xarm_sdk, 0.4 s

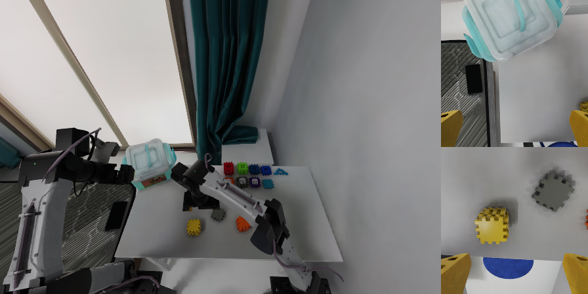R 235 61 154, 0 2 -100, 8 -100 -2, 78. L 274 352 320, 49 0 -87, -2 -100 -2, 94. Camera -56 -26 840, 67 3 -75, 4 -100 -1
right.set_servo_cartesian([235.3, 60.7, 153.6, -179.1, -0.2, 4.7])
right.set_gripper_position(710)
left.set_servo_cartesian([273.6, 352.0, 320.1, -178.9, -29.4, -1.6])
left.set_gripper_position(850)

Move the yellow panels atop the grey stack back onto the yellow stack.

finish()
